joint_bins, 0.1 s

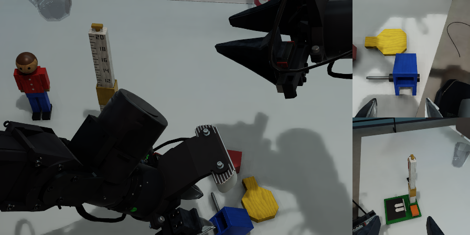R joints 16 90 75 -19 -51 -30, 376 -64 271, 28 90 -35, 96 -29 0, 44. L joints -46 98 54 -6 15 19, 266 -37 78, 23 -64 -74, -94 -34 0, 44. Camera -31 -29 623, 63 5 -77, 7 -100 0

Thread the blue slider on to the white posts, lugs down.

125 116 130 113 137 129 132 127 129 129 128 128 128 130
